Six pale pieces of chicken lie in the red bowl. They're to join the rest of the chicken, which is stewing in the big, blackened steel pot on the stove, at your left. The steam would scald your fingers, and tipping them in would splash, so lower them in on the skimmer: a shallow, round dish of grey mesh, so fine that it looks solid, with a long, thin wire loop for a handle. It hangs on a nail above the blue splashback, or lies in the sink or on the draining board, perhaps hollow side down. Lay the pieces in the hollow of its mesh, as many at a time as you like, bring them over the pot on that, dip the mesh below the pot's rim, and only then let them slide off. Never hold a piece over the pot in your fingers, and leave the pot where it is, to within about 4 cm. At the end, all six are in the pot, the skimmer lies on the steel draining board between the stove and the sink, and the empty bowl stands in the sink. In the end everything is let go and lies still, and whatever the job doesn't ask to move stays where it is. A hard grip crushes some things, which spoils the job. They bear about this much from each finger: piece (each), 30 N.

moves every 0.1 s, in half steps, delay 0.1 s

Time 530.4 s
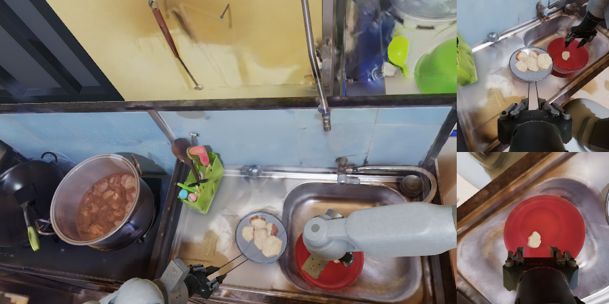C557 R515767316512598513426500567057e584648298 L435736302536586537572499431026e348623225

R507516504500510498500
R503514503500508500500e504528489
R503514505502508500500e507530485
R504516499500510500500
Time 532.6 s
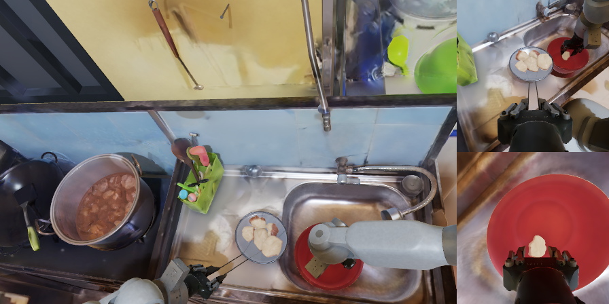C557 R519787319515598513434500575051e583666291 L435736302536586537572499431026e348623225

R498498502500500500487
R500498500500500500487e507516487
R500498502500500500487e508518483
R499500496500502502487
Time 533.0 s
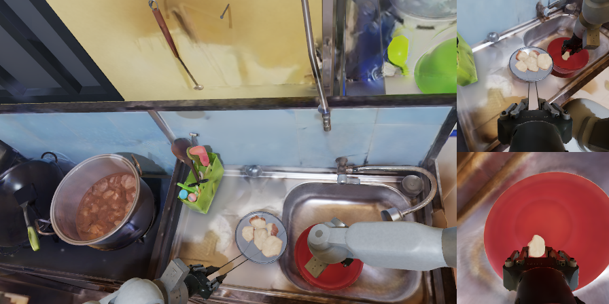C557 R519787320515598513434500575034e583667290 L435736302536586537572499431026e348623225

R493478494500500500487
R488456491500500500487
R473422494502498500487
R471400494502498500487e514482503
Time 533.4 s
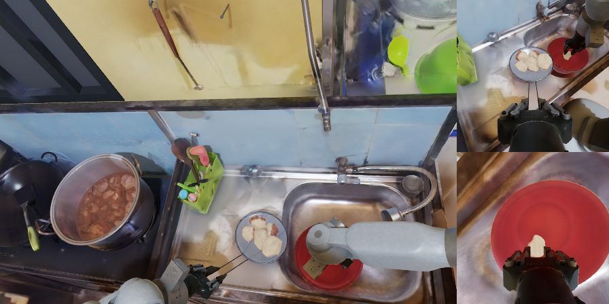C557 R518782317515598512434501575028e584666290 L435736302536586537572499431026e348623225

R469388504502498502494e516476503
R473386511501500504494
R481384523503500503494
R484384527504500501504
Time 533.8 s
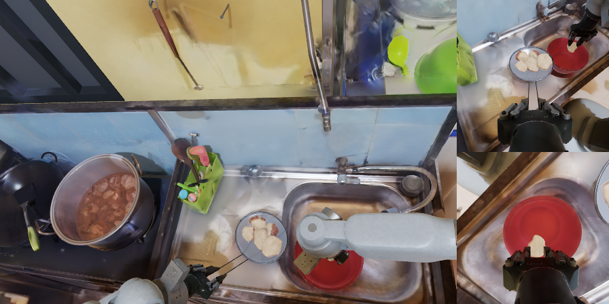C557 R514761316515598511434502575028e586659292 L435736302536586537572499431026e348623225

R489406524
R489426522
R496462511e504468509
R496484509e503478507
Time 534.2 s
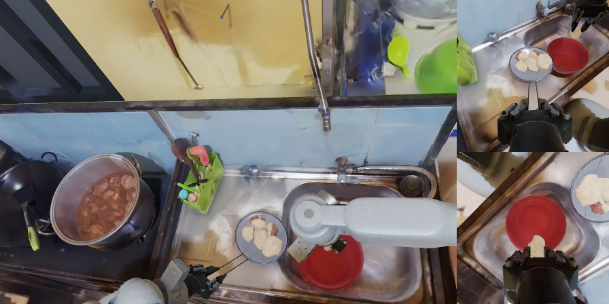C557 R512745319515598512434501575028e586651295 L435736302536586537572499431026e348623225

R503494507
R499496504
R497496505
R499496506
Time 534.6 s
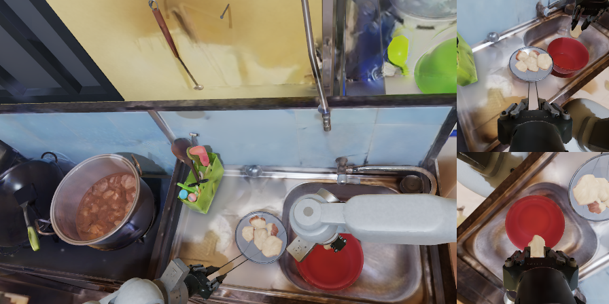C557 R512744320515598512434501575028e586649296 L435736302536586537572499431026e348623225

hold
hold
hold
hold
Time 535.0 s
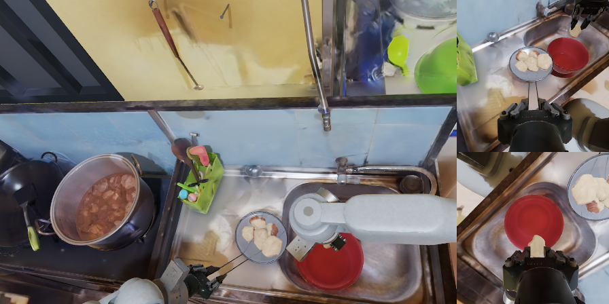C557 R512744320515598513434500575028e586649296 L435736302536586537572499431026e348623225

hold
R484496501500490500500
R467494501500482500500
R444488502502474500500
R433486506502468500500e449466538
R454490505500478500500e460456532
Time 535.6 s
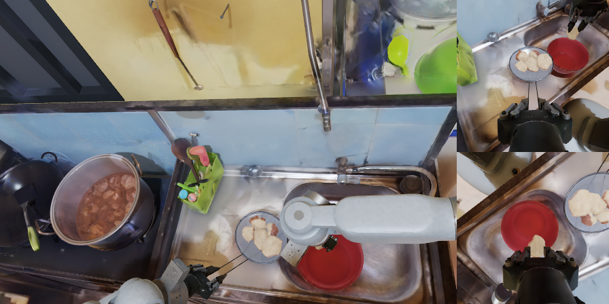C557 R504743320512598514424500565028e581649299 L435736302536586537572499431026e348623225

R459486512502478498500
R445488511502468498500
R452490506502476500500
R454492507500478500500e456462523
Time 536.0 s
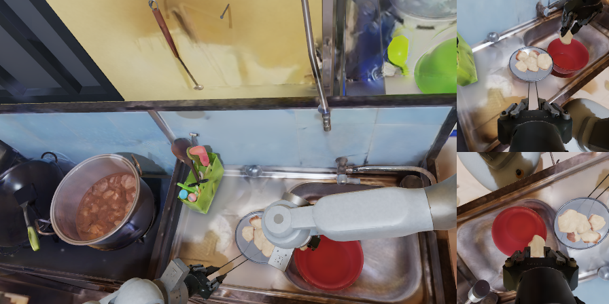C557 R493740320509598517413500549028e572643305 L435736302536586537572499431026e348623225

R439492508500470500500e443454527
R454490513504478499500
R455496509502478498500
R441500508500468500500e445470517
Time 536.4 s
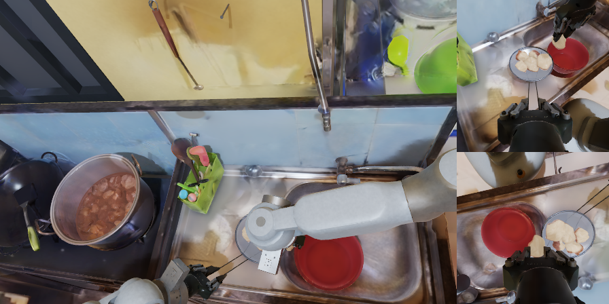C557 R483739320506598518405500532028e564637309 L435736302536586537572499431026e348623225

R453498508502478500500e454462515
R459496512502480498500
R441500508500470498500
R454498507502478500500
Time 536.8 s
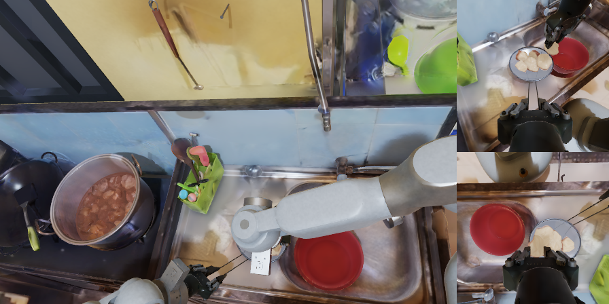C557 R473739321503598518401500513028e555633311 L435736302536586537572499431026e348623225

R453498508502478500500
R441500510500470500500e450484506
R453498508502480500500e460484504
R457502511502480498500
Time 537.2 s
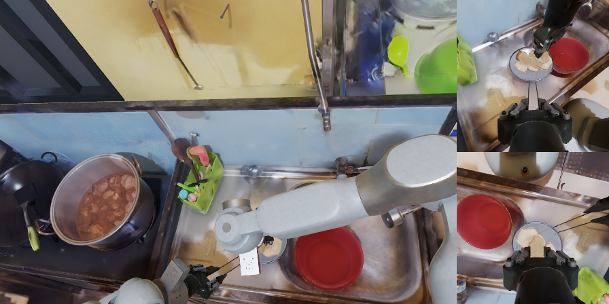C557 R462739321498598518400499494029e546632312 L435736302536586537572499431026e348623225

R441510508502470500500
R454506507502480500500
R479532504500490500500
R483560505500490500500
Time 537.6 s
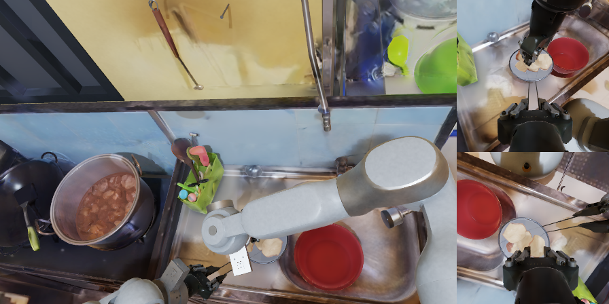C557 R453741322495598519402499479029e539633312 L435736302536586537572499431026e348623225

R492548500e491550494
R498540500e499552494
R498544502
R502532500498502500518
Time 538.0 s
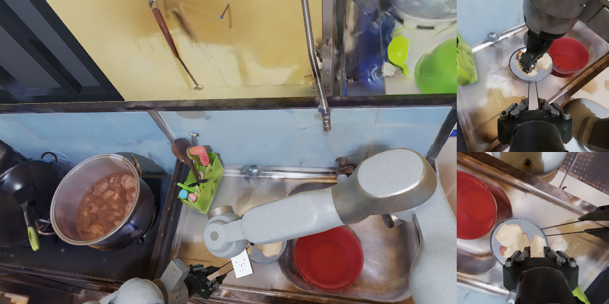C557 R451750322495598519403499475029e537640311 L435736302536586537572499431026e348623225

R502512500500502498518
R498500502500500500513e505518497
Re507520497
R503482497
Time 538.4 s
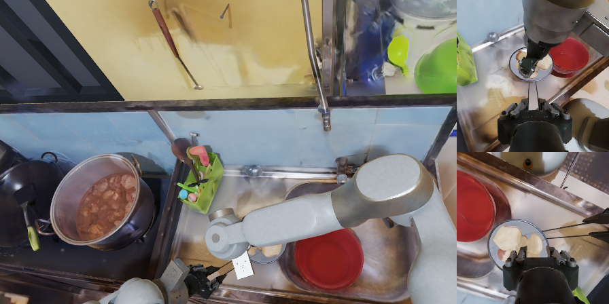C557 R451753322495598519403500475045e537643311 L435736302536586537572499431026e348623225

R503462497
R519436496
R538422496
R561424501
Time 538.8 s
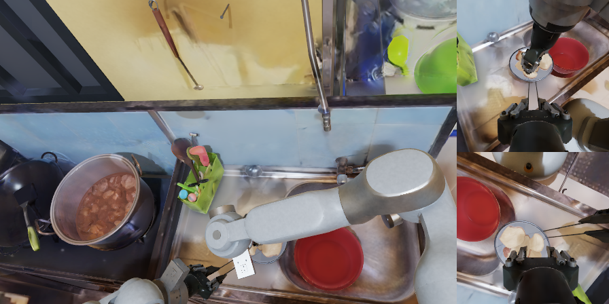C557 R454744320495598518403500476045e542640311 L435736302536586537572499431026e348623225

R571430503
R579436502
R577436502
R577436502
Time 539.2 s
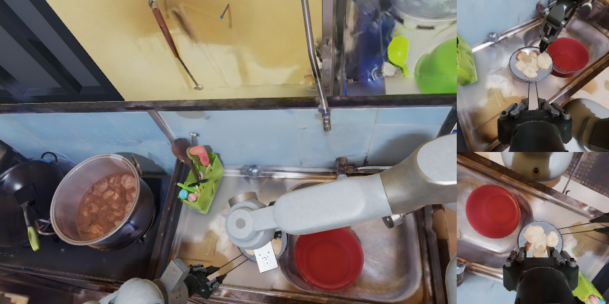C557 R469731321495598518403500476045e558631310 L435736302536586537572499431026e348623225

R575438504e576438477
R558450504e558440479
R547462508
R524482501
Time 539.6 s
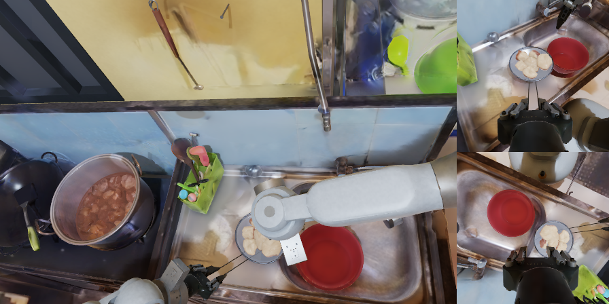C557 R483721321495598518403499476045e571621307 L435736302536586537572499431026e348623225

R508492502
hold
hold
hold
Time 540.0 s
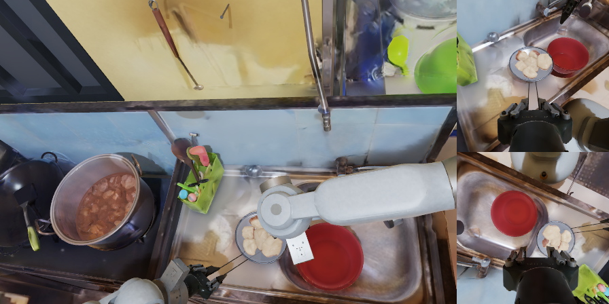C557 R485719321495598518403499476045e574619305 L435736302536586537572499431026e348623225

L489478506
L479456512500498500490
L464424525502494500490
L455404527500492500490
L450394532502492500490
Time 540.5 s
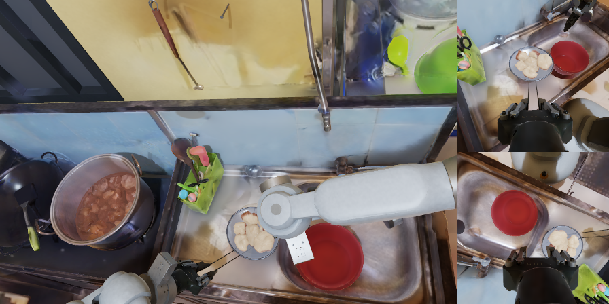C557 R485719321495598518403500476045e574619305 L429726304535586536574498433026e347620218

L450394532502494500490
L448396532500494500490
L436398531500492502490
L425402535502490502490
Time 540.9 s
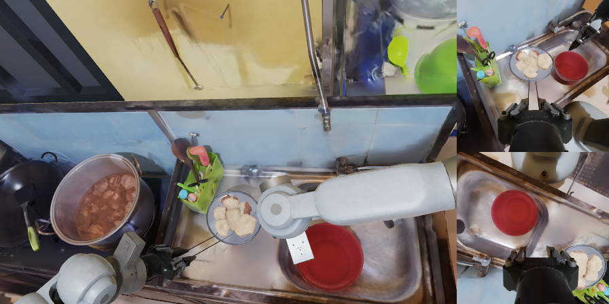C557 R485719321495598519403500475045e574619305 L420705309534586537577497436026e348608210

L422410530500490502490
L409420532500488502490e526426473
L401426532502488502490
L409448526502490502490
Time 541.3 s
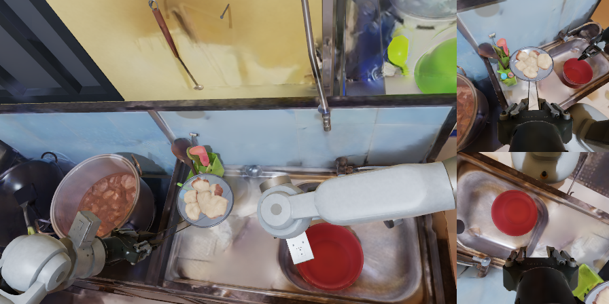C557 R485719321495598519403500475045e574620305 L405687314531587539581497441026e352592205

L420464520502492500490e519462490
L425474515500492500490e523454497
L442482512500492502490
L442488512500494502490
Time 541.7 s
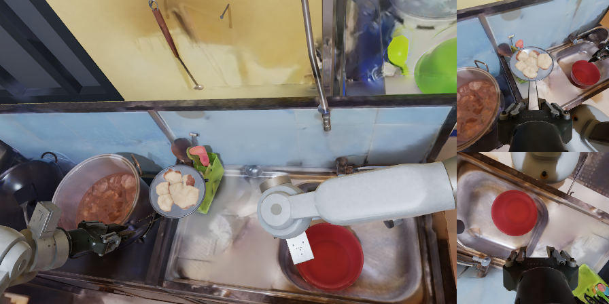C557 R485719321495598518403500475045e574620305 L390680318529587541583498445026e356585202

L435490509500496500490e519466506
L419486516502492500490e523460509
L441488510502494502490
L443492510500494502490
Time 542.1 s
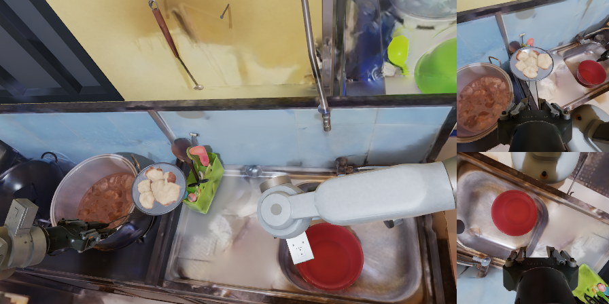C557 R485719321495598518403500475045e574620305 L378678319528587542585498448026e358581204

L434492511500494500490
L419492514502492500490
L443496510e504494511
L443498510500494500490e503496515
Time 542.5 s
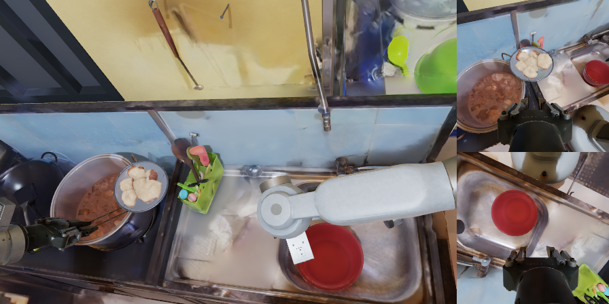C557 R485719321495598518403500475045e574620305 L367677321526586543587498450026e358581205

L432498510
L419496516502494502490
L444494513502494502490
L445496511
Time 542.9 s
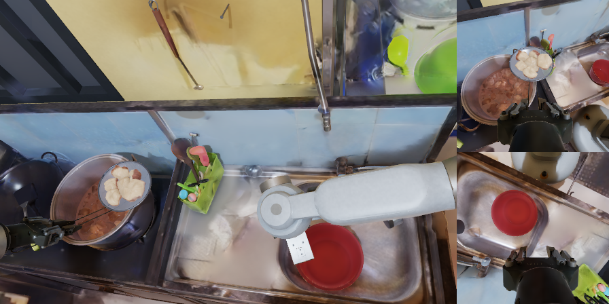C557 R485719321495598518403500475045e574620305 L354677322525587543588498453026e358581208

L436500511500496500490e487526514
L419500516502492500490e484532517
L446496513502494498490
L447504511502496500490
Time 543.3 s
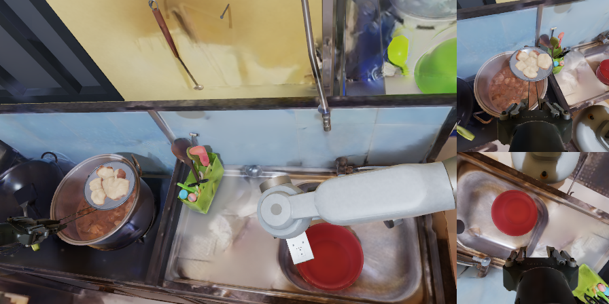C557 R485719321495598518403500475045e574620305 L343678324524587544590498455026e356585211

L438512513502496500490
L424518512500494502490
L441536510e487536524
L459554510e484542517
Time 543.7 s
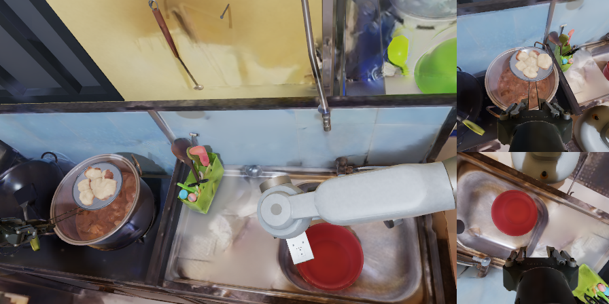C557 R485719321495598518403500475045e574620305 L331682326523587544590498457026e355589216

L478550506502496498490
L487552503
L497560505
L500552500
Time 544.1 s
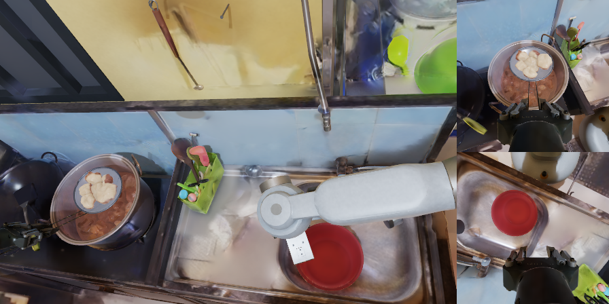C557 R485719321495598518403500475045e574620305 L327694327522587545591498459026e352595219

L504538501498500508490
L509532508499500516490
L522516503497502526490
L529496500495502534490e507472475
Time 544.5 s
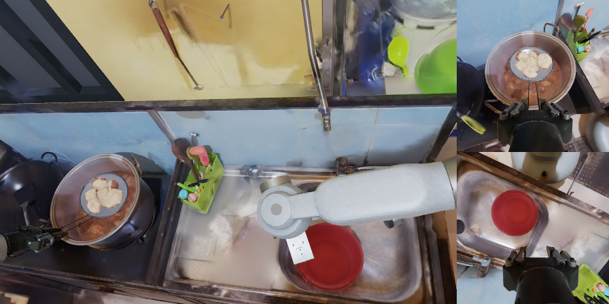C557 R485719321495598518403500475045e574620305 L327702327513589544591506460026e352596220

L538484506496502536490e512464482
L540488504496504536490
L531486498494504536490
L521484496495502534490
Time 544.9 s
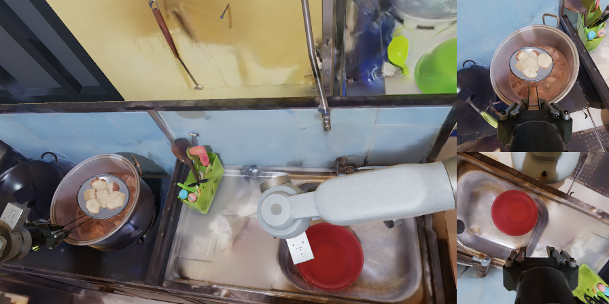C557 R485719321495598518403500475045e574620305 L331700328489590542586529459026e355589218

L515482499495502532490e536446532
L514482501495502532490e544440542
L508482500495502534490
L507490495495500532490
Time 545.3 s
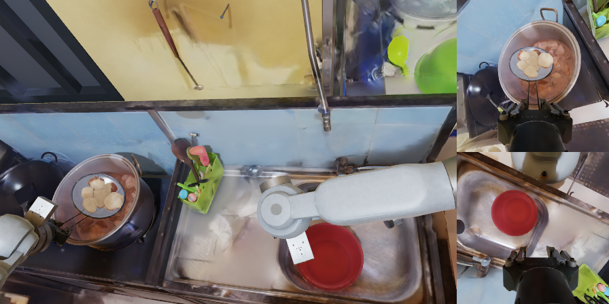C557 R485719321495598518403500475045e574620305 L333695328468586540577548458026e361580223

L503488497495502532490e545462548
L494482499495502532490e555454557
L480482498495502534490
L475486493495500534490
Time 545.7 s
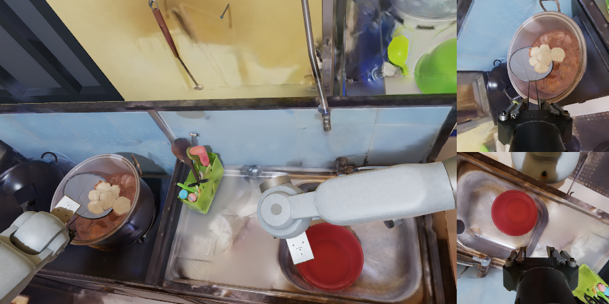C557 R485719321495598518403500475045e574620305 L333692328449577538564564457026e370573232

L481478494496500530490e558470553
L483466494494500527490e565464549
L487456495496500518490
L491452496498500508490
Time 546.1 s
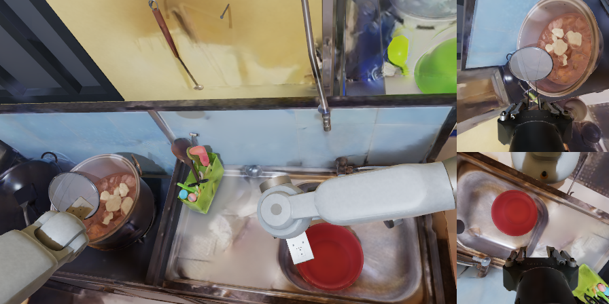C557 R485719321495598518403500475045e574620305 L329686327435567536550574455026e379568241

L492466498e535472501
L496488499e529482510
L497498497
L495502495
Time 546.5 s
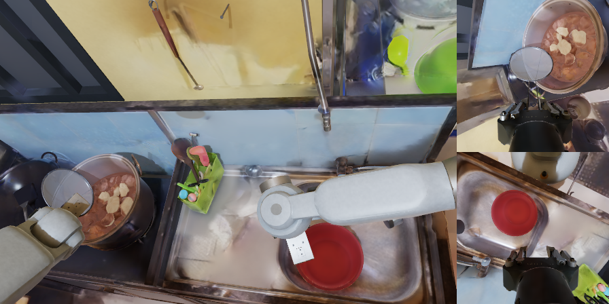C557 R485719321495598518403500475045e574620305 L329681327433565536549575455026e384564241

L497500497
hold
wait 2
L500484498502498492490
L503468497503496484490
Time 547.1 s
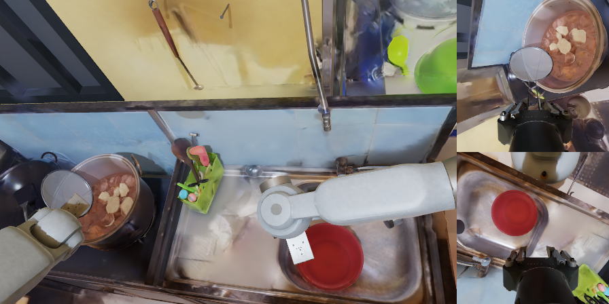C557 R485719321495598518403500475045e574620305 L329681327434566535550574454026e385563240

L504438501509496475490e524456446
L509424498511494468490e524454434
L528430502509500477490
L549452508509508488490
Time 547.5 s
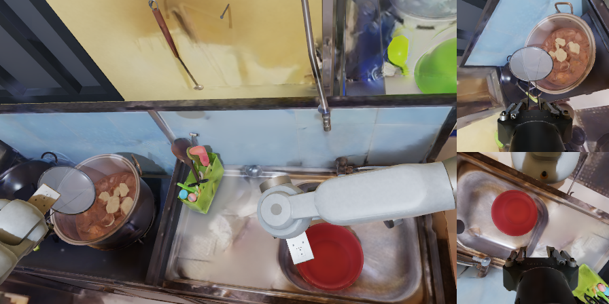C557 R485719321495598518403500475045e574620305 L331670326446576537564565459026e387556230

L568472506508512491490
L546482506505508495490
L550490505504508499490e524484491
L564490507504512499490e531480490
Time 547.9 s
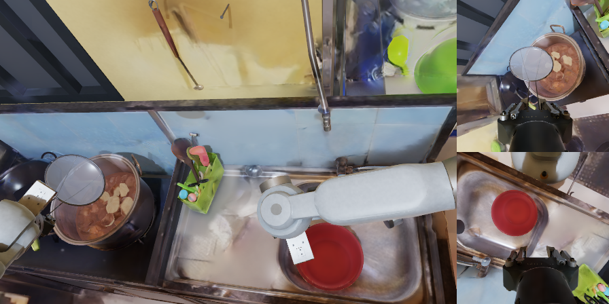C557 R485719321495598518403500475045e574620305 L341665327452576543565564458026e389553222

L576488506504514501490
L552492505504510501490
L556494506504510501490
L566492506506512499490
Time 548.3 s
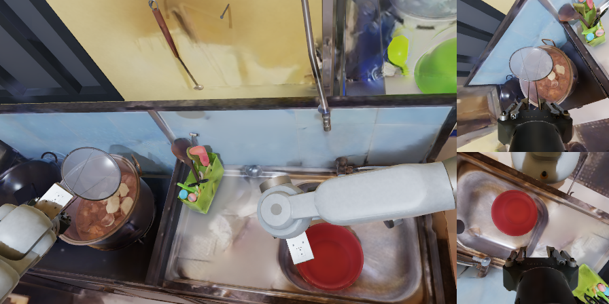C557 R485719321495598518403500475045e574620305 L353663328455575549561566456026e394550220

L580490509506516499490
L554496503502510498490e528486496
L554498503502510498490e531486500
L562498505504512499490
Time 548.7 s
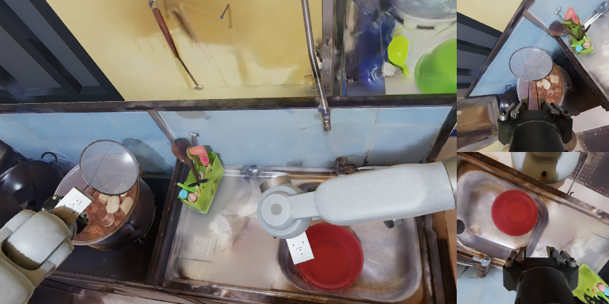C557 R485719321495598518403500475045e574620305 L365661329460573555558567453026e397548218

L576500506505514497490
L554500503505508497490
L554504503505508497490
L567508504503510495490
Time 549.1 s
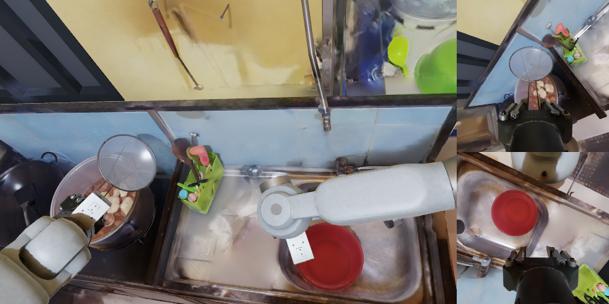C557 R485719321495598518403500475045e574620305 L377662330465572560555567451026e399547217

L579512504504514493490
L552508505503510495490
L551516501502506492490
L563522503504508489490e499502514
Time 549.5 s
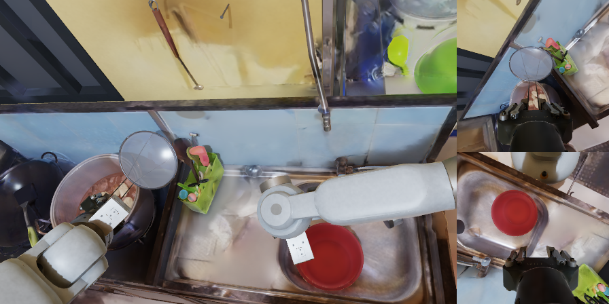C557 R485719321495598518403500475045e574620305 L389663331472572564555566449026e399547218

L575526502504510489490
L549518498502506492490
L549524500502506490490
L557532502503506486490
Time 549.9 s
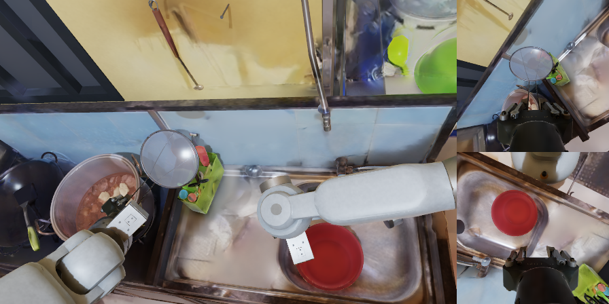C557 R485719321495598518403500475045e574620305 L400668331480572567557564448026e399547221

L568542498501508484490
L547526500502506490490
L544530497501504488490
L553540499502502482490e462530533
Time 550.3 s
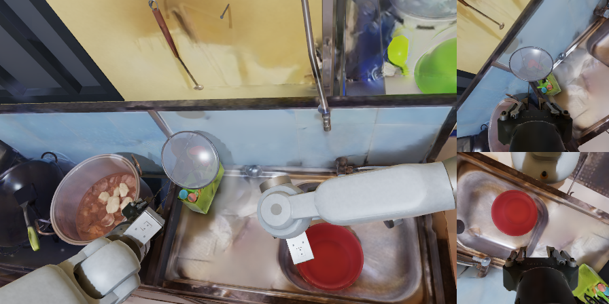C557 R485719321495598518403500475045e574620305 L410674331489572568560560447026e395550226

L560550496502502480490e456538542
L542534497503502486490
L538538496501502486490
L543548499502502480490
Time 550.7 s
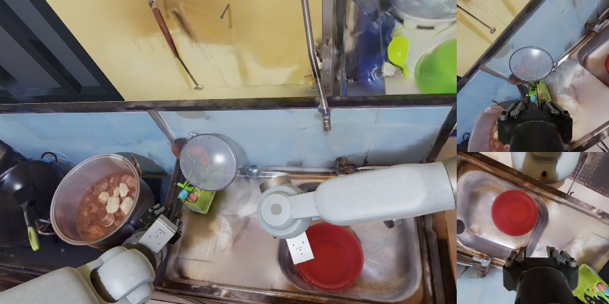C557 R485719321495598518403500475045e574620305 L419682331498572570566554447026e389556233

L546558495503500478490
L531538496501500486490
L528544494501500484490e467544532
L531554498505496478490e456564542
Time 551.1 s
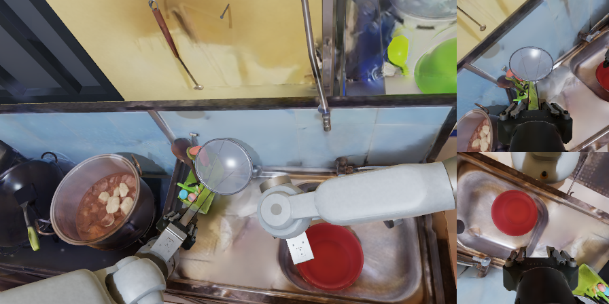C557 R485719321495598518403500475045e574620305 L427692331507570571572546448026e385564242

L530570492501494476490
L523542497501498484490
L515544499503496484490
L516556499505494478490
